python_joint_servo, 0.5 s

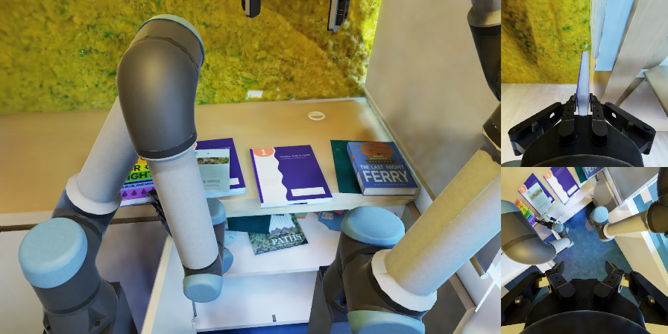R joints -100 -108 52 -34 -90 114, -99 -98 1063, 0 0 -100, -57 -82 0, 85. L joints -275 -57 141 -80 -41 -93, 310 177 457, 80 60 4, 3 3 -100, 24. Camera -504 -18 1183, 79 -7 -61, -9 -100 0
right.servo_j([-1.753, -1.886, 0.907, -0.591, -1.569, 1.997])
right.gripper.move(0.085)
left.servo_j([-4.792, -0.993, 2.454, -1.395, -0.720, -1.617])
left.gripper.move(0.024)

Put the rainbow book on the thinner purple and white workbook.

left.servo_j([-4.882, -1.114, 2.495, -1.297, -0.509, -1.642])
left.gripper.move(0.000)
